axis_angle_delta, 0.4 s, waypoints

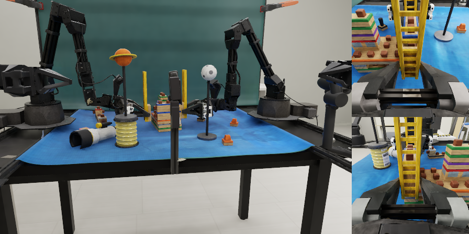R -26 -65 83, -11 99 -1, 99 11 -1, 31. L -39 85 77, 10 -96 -25, -100 -10 -1, 31. Camera -979 107 274, 96 -14 -22, -15 -99 0

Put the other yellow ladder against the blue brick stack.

right position: 0.0 0.0 0.0; gripper: 2.0
left position: -0.1 -0.5 0.3; rotation: -0.78 0.51 -0.37 1.1; gripper: 2.0
